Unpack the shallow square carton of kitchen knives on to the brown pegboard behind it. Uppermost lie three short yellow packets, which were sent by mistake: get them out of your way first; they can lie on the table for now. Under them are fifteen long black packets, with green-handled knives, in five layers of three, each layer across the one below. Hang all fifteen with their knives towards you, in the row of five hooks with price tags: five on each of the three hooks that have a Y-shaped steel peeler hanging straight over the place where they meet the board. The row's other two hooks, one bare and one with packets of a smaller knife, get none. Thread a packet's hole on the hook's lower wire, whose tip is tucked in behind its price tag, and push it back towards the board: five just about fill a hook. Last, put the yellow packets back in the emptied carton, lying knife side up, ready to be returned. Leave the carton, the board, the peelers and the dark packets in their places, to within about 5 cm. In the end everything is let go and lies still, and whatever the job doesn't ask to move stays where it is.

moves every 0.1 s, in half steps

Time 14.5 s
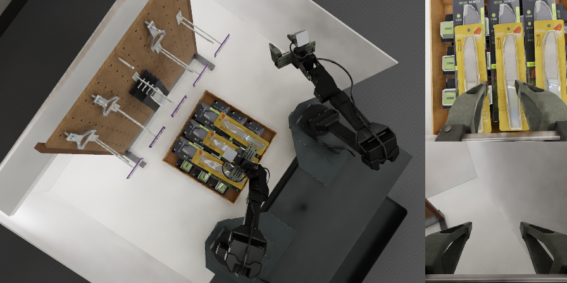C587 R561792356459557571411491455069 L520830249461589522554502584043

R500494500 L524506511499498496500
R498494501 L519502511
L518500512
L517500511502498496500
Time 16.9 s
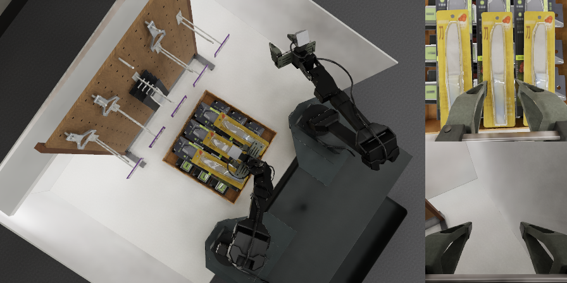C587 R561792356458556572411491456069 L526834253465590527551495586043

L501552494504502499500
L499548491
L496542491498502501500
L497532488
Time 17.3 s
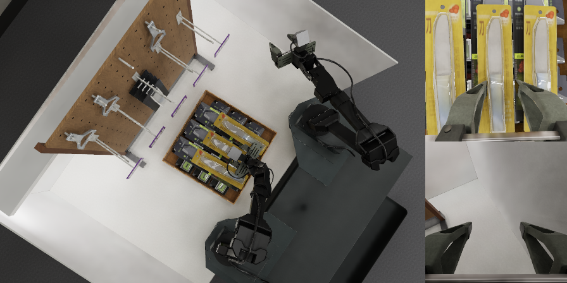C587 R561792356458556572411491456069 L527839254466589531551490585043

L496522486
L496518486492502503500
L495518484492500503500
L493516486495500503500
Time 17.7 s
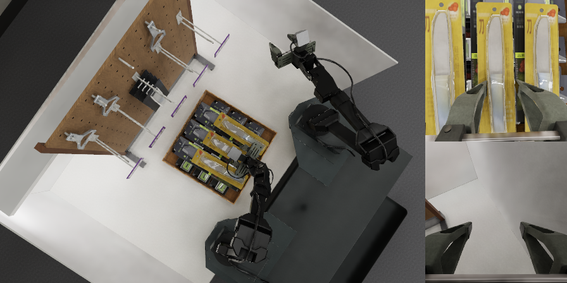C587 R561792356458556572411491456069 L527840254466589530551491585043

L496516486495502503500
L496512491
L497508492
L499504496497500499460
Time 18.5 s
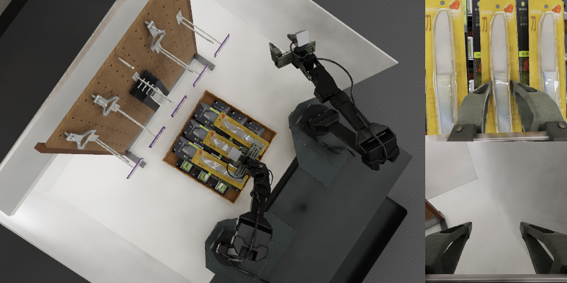C587 R561792356458556572411491456069 L526841253465589529552492585028

L499502498498500501472
L499484498
L500466500
L500442500
L502418506
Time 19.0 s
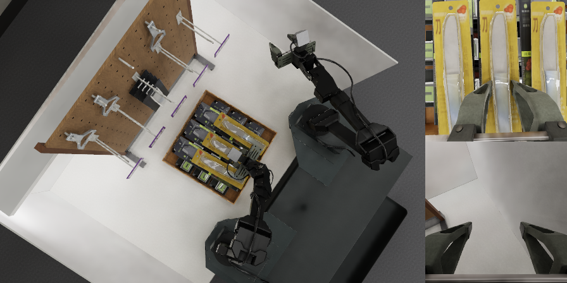C587 R561792356458556572411491456069 L526837250464590526553496585028

L505434511505498497490
L507458514507498496490
L504476514506498498490
L505480516508500497490
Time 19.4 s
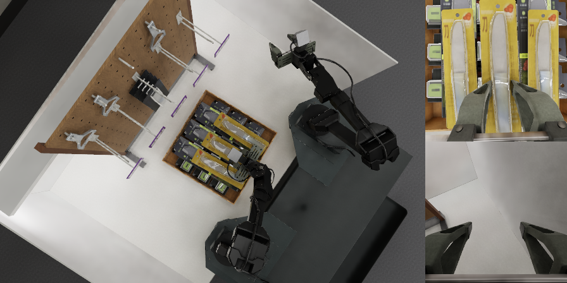C587 R561792356458556572411491456069 L526833250464590525552496586028

L505480516508500497490
L505480516508500497490
L503486512
L503492508
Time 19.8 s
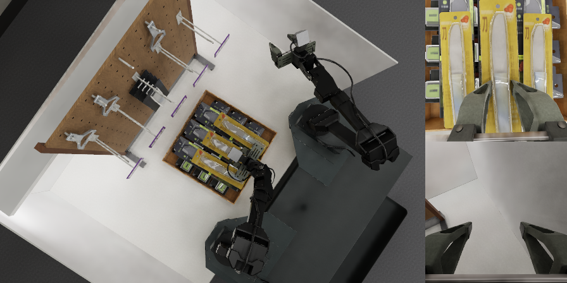C587 R561792356458556572411491456069 L526831252465589528552494585028

L502494506
L499496503
L500500500
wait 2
L475492490
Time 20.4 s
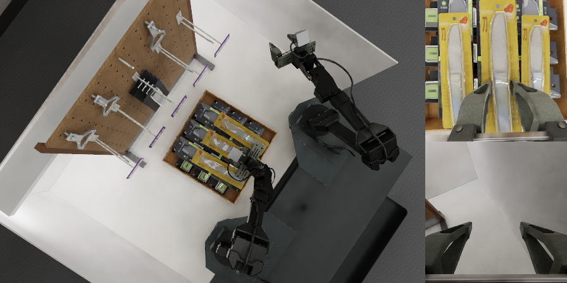C587 R561792356458556572411491456069 L526830252465589529552492585028

L449482481
L426484468498498504490
L417490459
L420494455
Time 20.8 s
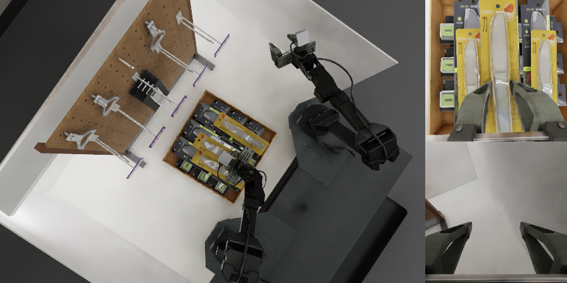C587 R561792356458556572411491456069 L515826248464589530551492585028

L419498450
L421502446
L423506445497500502490
L449508459
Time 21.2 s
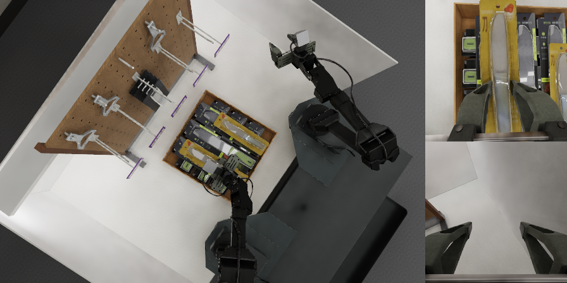C587 R561792356458556572411491456069 L503825241464588530551492585028

L451510458497500502490
L447512449
L433514439497498502490
L453514454
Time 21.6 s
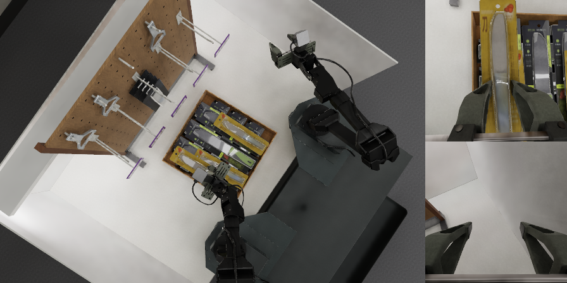C587 R561792356458556572411491456069 L493825234463588530551492586028

L458516451497500502490
L454520444
L440522432495500503490
L459518448
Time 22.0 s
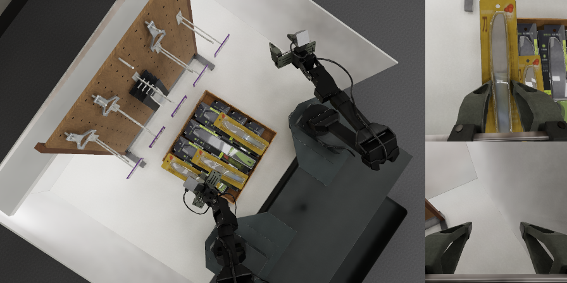C587 R561792356458556572411491456069 L485826227461587531552493585028

L465520447
L462526439494502502490
L449528426495500503490
L466524446
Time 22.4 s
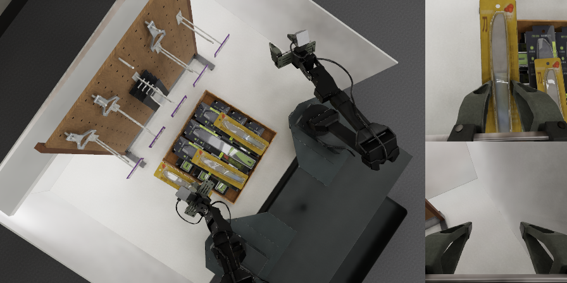C587 R561792356458556572411491456069 L477828218459586531552494585028

L471526445493500500490
L469530439493502500490
L456534423493500500490
L474528443493498497490
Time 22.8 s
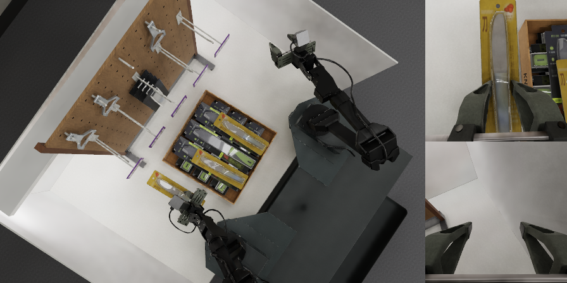C587 R561792356458556572411491456069 L470830209458586530553497585028

L477530443492500496490
L476536439491502497490
L464542423491496494490
L480536444491498494490
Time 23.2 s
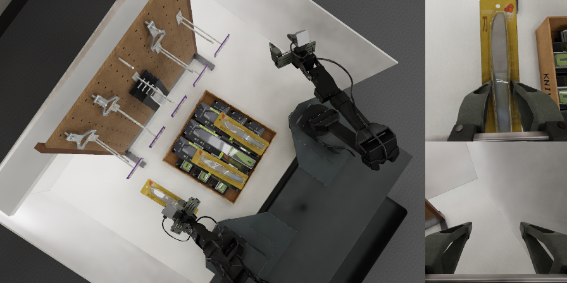C587 R561792356458556572411491456069 L463833200457586527553499585028

L485538445493500493490
L483542442492502491490
L474546424492498491490
L484534446494496492490
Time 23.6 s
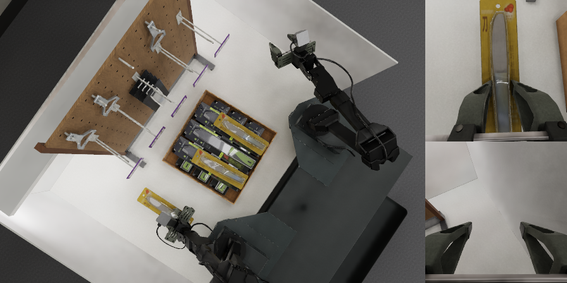C587 R561792356458556572411491456069 L459838190459588524554502584028

L486534449497496492490
L482538444496500491490
L474544428498494489490
L484534451499496491490
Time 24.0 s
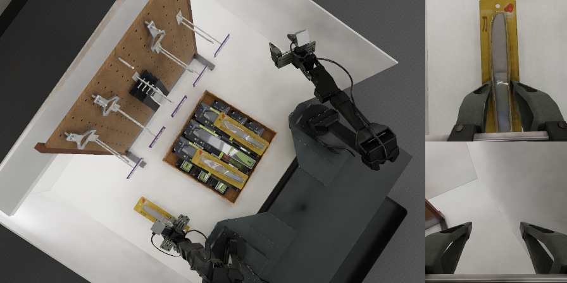C587 R561792356458556572411491456069 L454843181462590522554502584028

L494538458500498493490
L496540462500500493490
L495542456502494492490
L495538460502492492490
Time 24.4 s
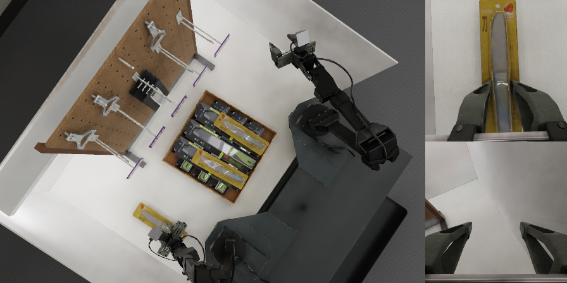C587 R561792356458556572411491456069 L452848174464591522555502584028

L502528474501496494490
L507528488501496494490
L508530497502496496490
L509530499502496496490
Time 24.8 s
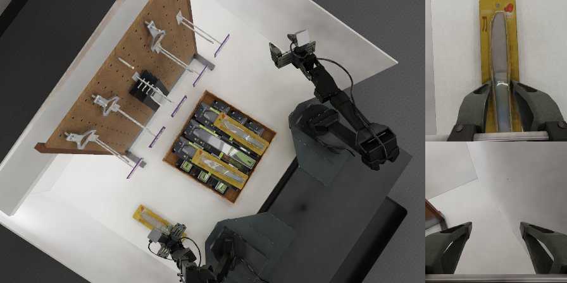C587 R561792356458556572411491456069 L451852172464591521555502584028

L509526499504496495490
L509524499502496496490
L509524499
L509526499502496496490
